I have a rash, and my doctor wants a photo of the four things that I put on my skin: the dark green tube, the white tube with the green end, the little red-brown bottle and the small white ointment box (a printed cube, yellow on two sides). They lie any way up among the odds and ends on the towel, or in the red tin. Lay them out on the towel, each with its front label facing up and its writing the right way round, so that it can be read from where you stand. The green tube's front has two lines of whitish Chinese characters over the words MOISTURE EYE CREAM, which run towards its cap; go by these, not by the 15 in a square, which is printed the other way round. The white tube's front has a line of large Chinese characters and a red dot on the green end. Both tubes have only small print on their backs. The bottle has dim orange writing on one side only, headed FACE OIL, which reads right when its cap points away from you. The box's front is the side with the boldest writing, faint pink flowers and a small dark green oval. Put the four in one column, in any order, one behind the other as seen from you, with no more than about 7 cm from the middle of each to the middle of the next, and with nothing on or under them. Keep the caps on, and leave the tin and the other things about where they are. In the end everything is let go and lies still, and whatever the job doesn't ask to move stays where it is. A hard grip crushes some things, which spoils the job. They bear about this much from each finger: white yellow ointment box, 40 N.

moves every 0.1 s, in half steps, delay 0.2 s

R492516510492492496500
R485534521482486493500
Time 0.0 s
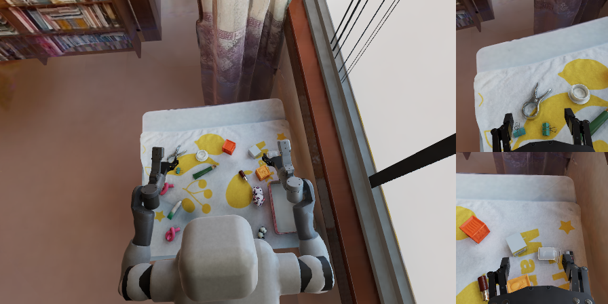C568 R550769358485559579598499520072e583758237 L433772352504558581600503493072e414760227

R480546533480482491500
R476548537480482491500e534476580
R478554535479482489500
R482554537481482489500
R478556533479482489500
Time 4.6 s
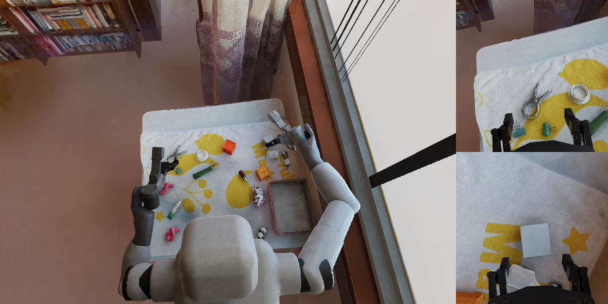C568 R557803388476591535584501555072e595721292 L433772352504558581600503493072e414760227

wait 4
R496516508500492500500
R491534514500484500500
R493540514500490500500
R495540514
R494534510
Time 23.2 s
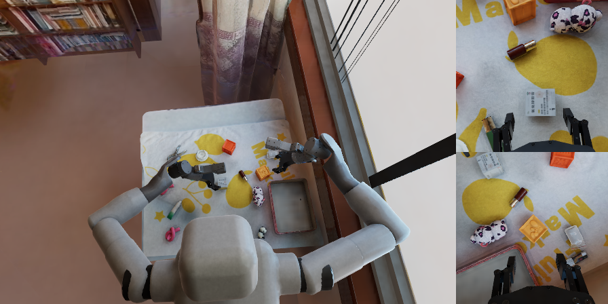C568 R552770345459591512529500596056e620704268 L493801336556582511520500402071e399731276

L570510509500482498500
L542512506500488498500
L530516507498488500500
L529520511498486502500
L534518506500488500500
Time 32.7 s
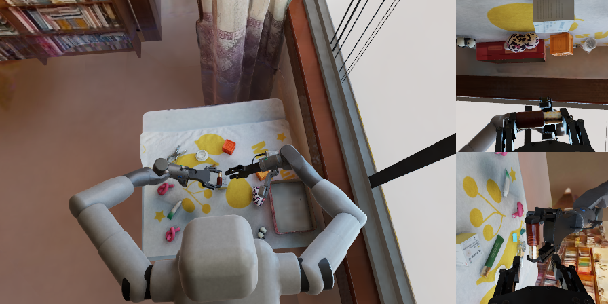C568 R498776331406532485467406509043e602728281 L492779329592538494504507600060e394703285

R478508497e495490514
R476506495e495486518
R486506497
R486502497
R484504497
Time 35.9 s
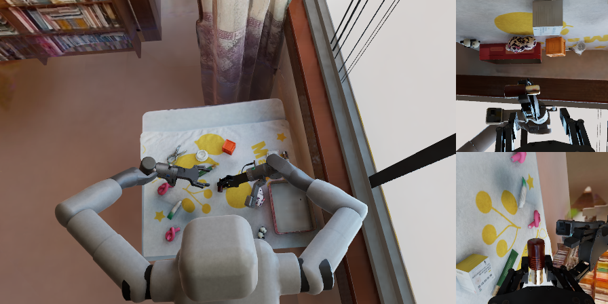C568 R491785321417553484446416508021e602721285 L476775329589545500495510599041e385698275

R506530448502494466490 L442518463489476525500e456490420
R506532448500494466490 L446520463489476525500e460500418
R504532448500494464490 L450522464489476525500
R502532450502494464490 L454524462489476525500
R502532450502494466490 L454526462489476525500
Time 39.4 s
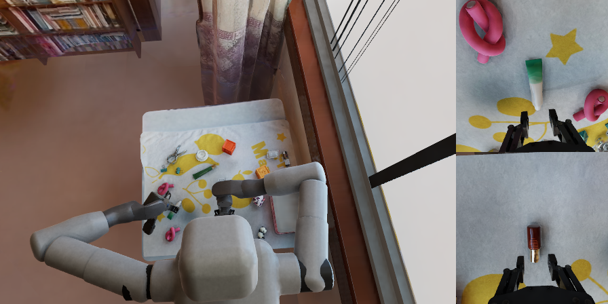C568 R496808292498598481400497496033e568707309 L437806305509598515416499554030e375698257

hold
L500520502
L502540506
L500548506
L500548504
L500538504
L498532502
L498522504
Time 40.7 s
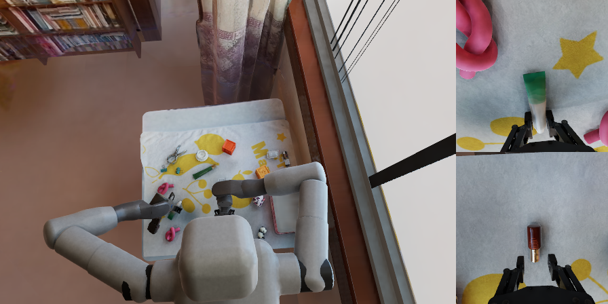C568 R496808292498598481400497496033e569706309 L438819306509598515416500554019e378702264

L496502502500498500481
L496488502
L496474502
L498434504
L500406506
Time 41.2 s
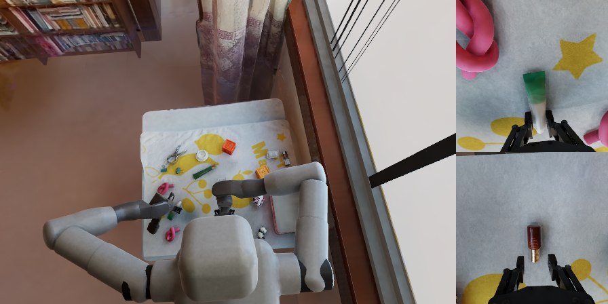C568 R496808292498598481400497496033e569706309 L438817306509599514416500554019e378701263

L502434510
L502476510
L500496502
hold
hold
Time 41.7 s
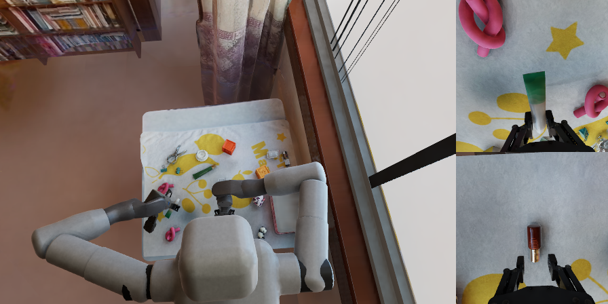C568 R496808292498598481400497496033e570705308 L438805307509598515416500554019e376697259

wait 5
R497484516512492507500 L506484502490488496490
R496470532525484515500 L514468505480476491490
R498462534529480519500 L521462525480474491490
R502462532529480517500 L525468527478474491490
R506462532529482517500 L529474529478474491490
R506462532529482519500 L531476529478472493490
R507462530529482517500 L533480528478472493490
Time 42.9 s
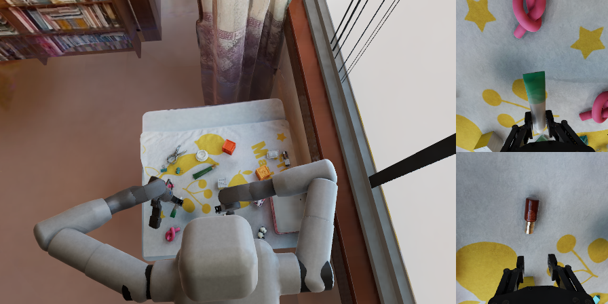C568 R495798302482598508404485476033e578697307 L446797308518598493406520527019e379695266

R509462530529482517500 L533482530478472491490
R509462530529480517500 L531484531478472491490
R513464529529482517500 L531486529478472493490
R513464529527482517500 L533488524478472493490
R515464527527482517500 L535488524478472491490
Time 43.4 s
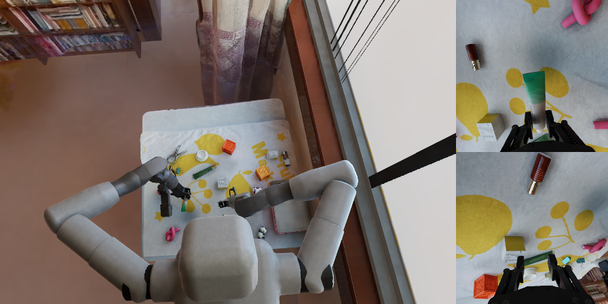C568 R497788311463588529413479455033e591691301 L456792312531592477405531496019e386693276

R517464529529482517500 L533490526476472491490
R517466527527482517500 L533492526476472493490
R519466527527482517500 L533494524476472493490
R519464529529482517500e567516437 L533494522476472493490e521518521
R521466527529484517500e567526429 L533496522476472493490e521522519
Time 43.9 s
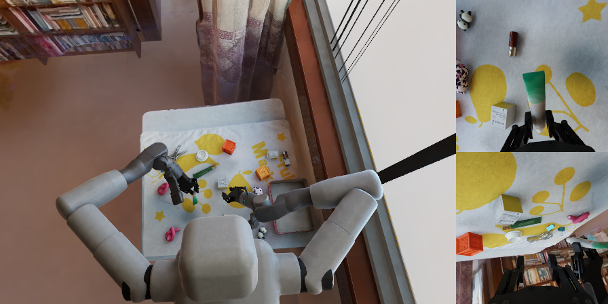C568 R500777320443570543427482434033e605688291 L467788317547582466413535465019e392693284

R521468525525484519500 L539494522476470491490
R519468525525484517500 L539494522476470491490
R525468531529486515500 L537496522474472491490
R515480513529484517500e532530448 L535498520474472491490
R506494498527484517500e522540461 L537498520476472493490
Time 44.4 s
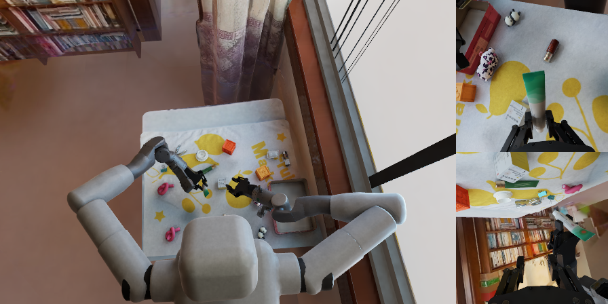C568 R503768325427549548440489420033e616691279 L476784322562569463428532439019e397697288

R501510488523484517500 L535498520476474493490
R499516488521486513500 L533498518480476493490
R502520490516490507500 L523500515486482495490
R502516492506494502500e500520496 L521500511486484495490
R502512498e504514490 L517500511486486497490
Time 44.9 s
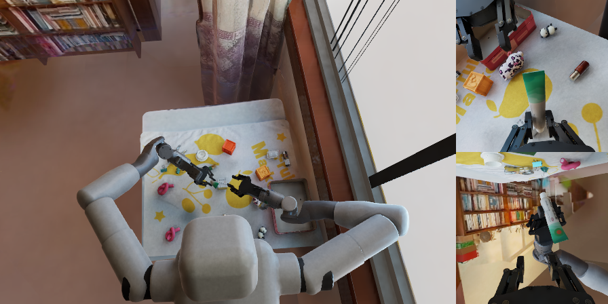C568 R503767324415527546453501412033e619697273 L486782326575556466446522418019e400702290

R502504500 L514502507488488497490
R502504498 L512502507490488496490
R502504498 L510502506492490498490
R500504498 L510502508488484497490
R500504498 L512500509482478493490
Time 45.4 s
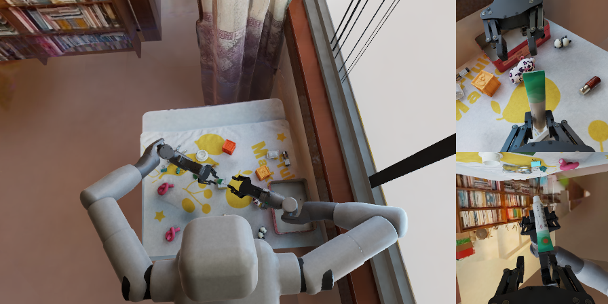C568 R503767324415527546453501412033e619699272 L489782328581550469456515411019e401704290

L508502504484482493490
L504504502492492496490
hold
hold
hold
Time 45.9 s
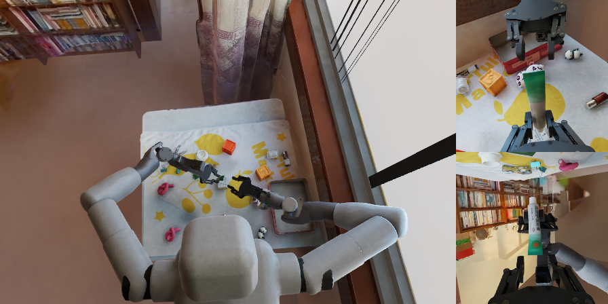C568 R503767324415528545453501412033e619699273 L491781329585544472465509407019e400706290

hold
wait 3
R484506509500502502500
R469510516500506504500
R474506509
R480506507
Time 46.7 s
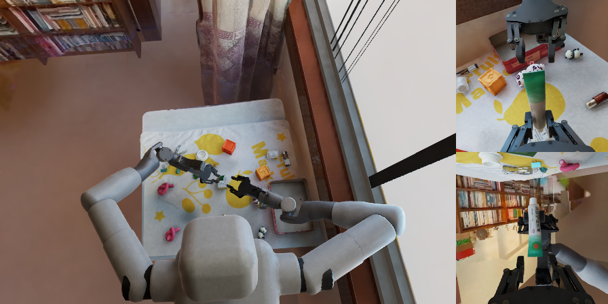C568 R499769326416527547452501413033e617700276 L491782329585545473466508407019e400706290

R483506515
R481504513
R486504509
R488504509
R488504509
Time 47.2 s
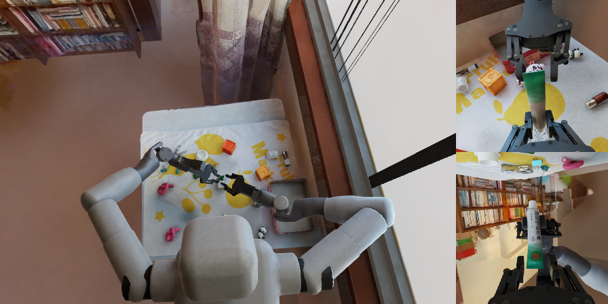C568 R495770328416526547451501413033e613703281 L491782329585545473466508407019e400706290

R488504509
R492504506
R494502506
R494502506
R496502506498500502466
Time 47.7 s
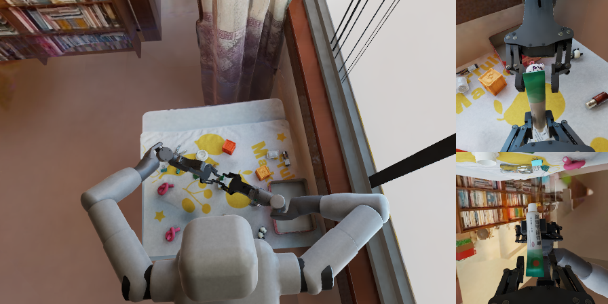C568 R493771329416526547451501413033e611704283 L491782329585545473466508407019e400706290

R498502504498500500466
R500500500500500500478
R500500500500500500478
R500498500500500500478
hold
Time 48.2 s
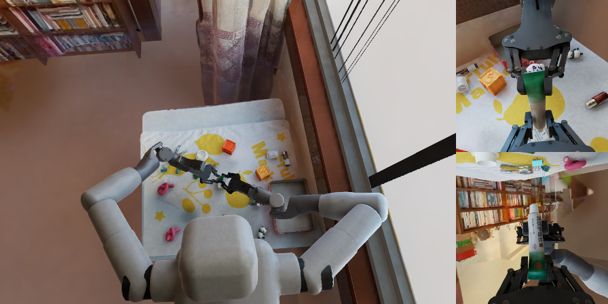C568 R492771330416526547451500413023e611704284 L491782329585545473466508406019e400706290

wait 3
L500500500500500500514
L500500500500500500513
L498500500500500500511
L498498500
L488494503
L478488507
R500500500461514522490 L457476514
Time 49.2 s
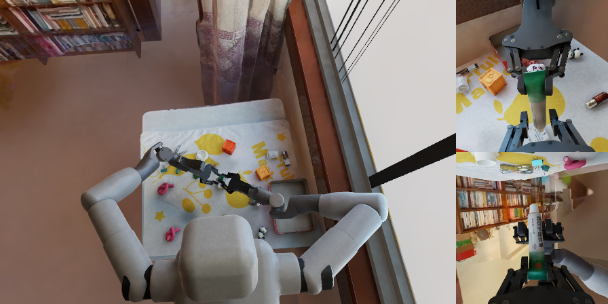C568 R492771330416526547452500413023e611704283 L490782329585544472465508406031e399706289

R500500500422526544490 L441468523
R498498496449516530490 L457478520
R500498498447516531490 L455496522500484510511
R500500500418524546490 L441506525497472518511
R498498500410528552490 L435524523495468520507
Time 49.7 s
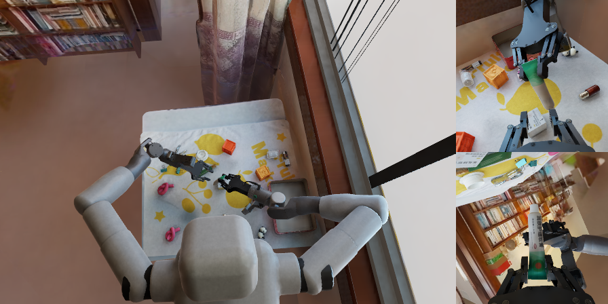C568 R492771330416527547447440440022e612707281 L478777334585548479472506404037e395703286

R498500500412528550490 L445540521495470518500
R500500500449516528490 L466530508497482512500
R502500502449516528490e507520480 L472536509497480512500
R502500500422524544490e507524476 L469550517497472516500
R502500502447518531490 L474540507497482512500
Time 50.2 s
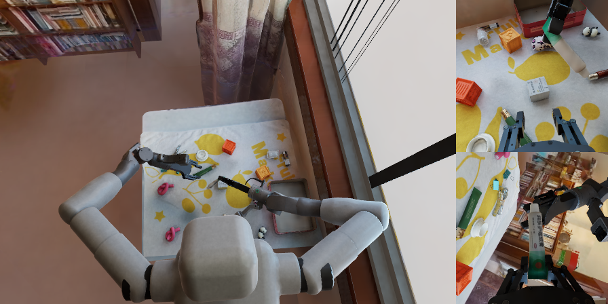C568 R492771329416527546472404506022e613711277 L467786340580559498496501400041e389700280

R500502502449518528490 L480542503494482510500
R500502502422524544490 L477558513495474516500
R502500502447516531490 L482546503495482512500
R508522500472508503490 L492542502495482512500
R512544491471504489490 L492552510495472516500
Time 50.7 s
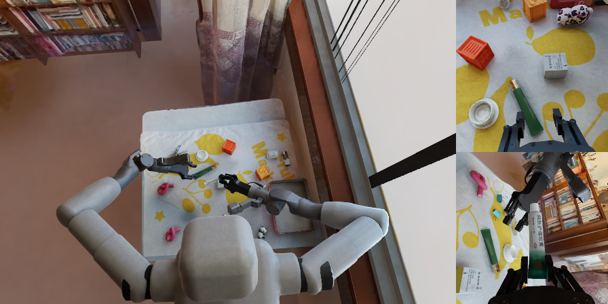C568 R492772329416528546503417556022e614714274 L462797344572568511516499401041e388701279

R511550487469504485490 L500552504493468518500
R512548489469504485490 L506544502493470518500
R509548488469502487490 L512530499493470518500
R510548490469504487490 L512520497495470518500e502512500
R512552493469504485490 L512508493496484510500e500512496
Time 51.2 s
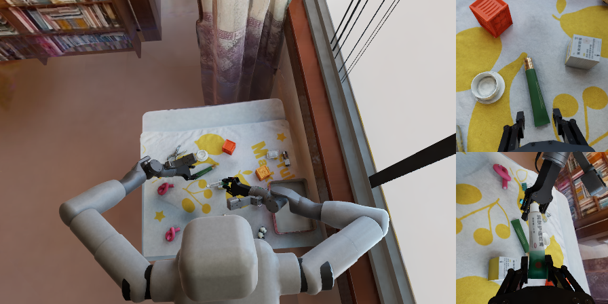C568 R496785325422551537496437578022e614714275 L461807347553580527545500410041e389702280

R510550494469504487490e488516509 L510502492
R510550496469504487490e484518511
R510554492467504488490
R508554494469504485490
R508552496469504485490
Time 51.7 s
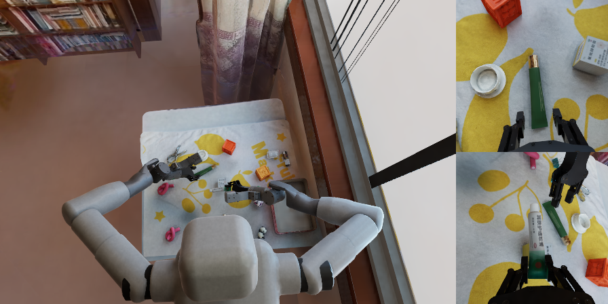C568 R499799322431569522493464593022e610717279 L462808347550582528548500412041e389703280

R506552496469504487490
R508554500469504485490
R506554500467504486490
R504552502469504487490
R502540504484502493490
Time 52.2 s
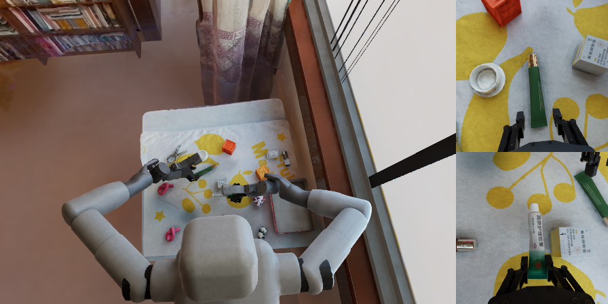C568 R500813320441581501493494600022e603720285 L462808346550582528548500412041e389703280

R500528506
R500520500
R500514498
R500508498500500498514
R500504498500500498513
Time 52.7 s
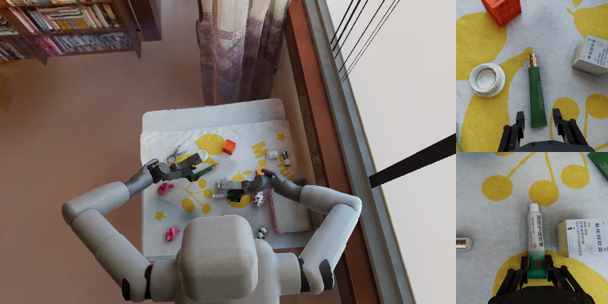C568 R501818321443582498494499600023e599723287 L462808346550582528548500412041e389703280

R500502500500500500510e502508494
Re502508494
R506490500
R516480499
R518474503
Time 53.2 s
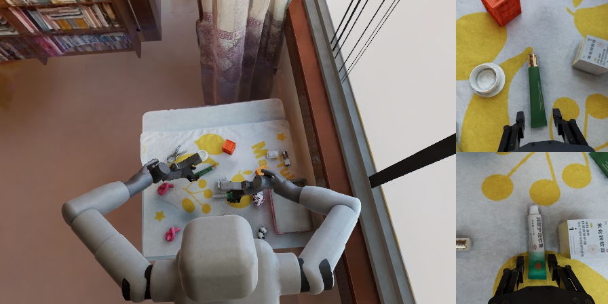C568 R501818320443582498494499600033e600723286 L462808346550582528548500412041e389703280

R514474503
R512478503
R508482502
R508486502
R508486502
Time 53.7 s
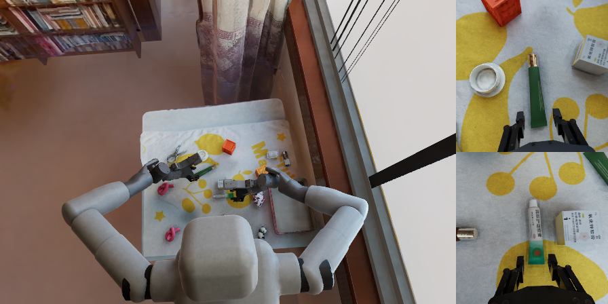C568 R505813321443582498494499600033e603720285 L462808346550582528548500412041e389703280

R508488502
R506488502
R504490500
R502492500
hold
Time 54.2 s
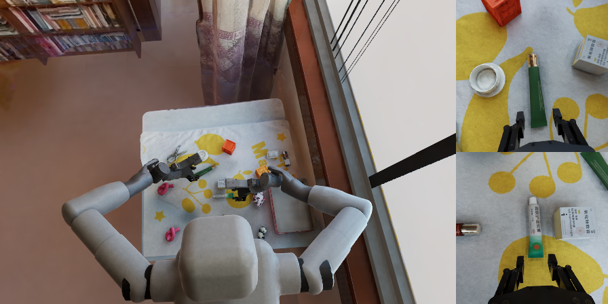C568 R507810321443582498494499600033e605718284 L462808346550582528548500412041e389704280

hold
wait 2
L510516506
L521532511
L525538515
L523538515
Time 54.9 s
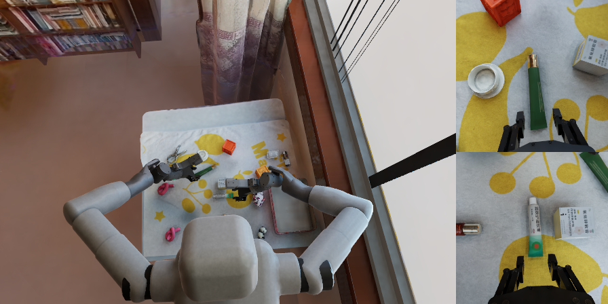C568 R507810321443582498494499600033e605718284 L465812347550582528548500412041e391706282

L517530513
L513524511
L508516510
L508510508
L504504506502500500460
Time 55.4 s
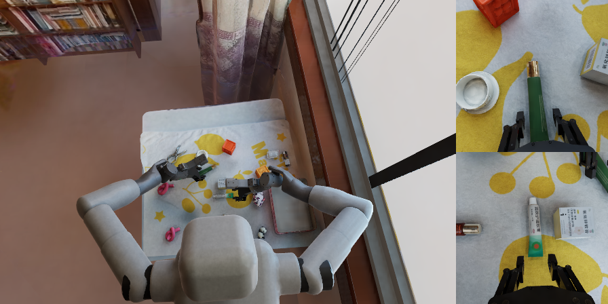C568 R507810321443582498494499600033e605718284 L469818349550582527548500412041e396710285

L500502504502500500460
L498502502500500500472
L498500502500500500477
L498500504500500500478
L498500504500500500478
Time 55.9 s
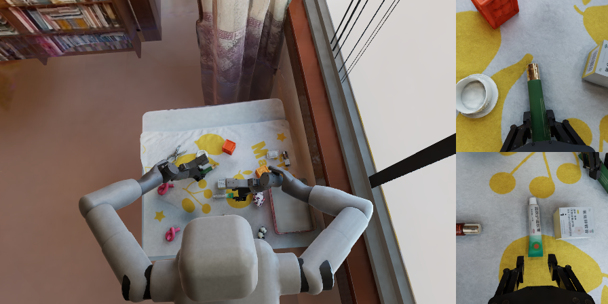C568 R507810321443582498494499600033e605718284 L469819350550582528548500412023e396710285

L498486502
L498472502
L500434504
L502404506
L502430510e477478483
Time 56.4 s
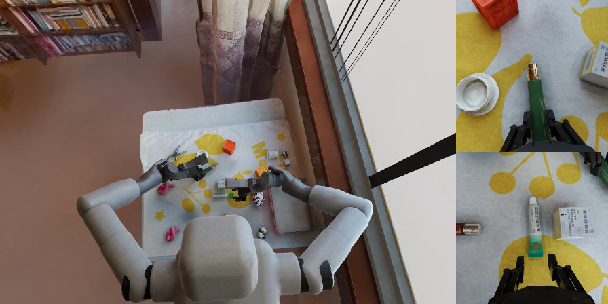C568 R507810321443582498494499600033e605718284 L469813349550583527549499413023e395708285

L504472508e490500490
hold
hold
hold
hold
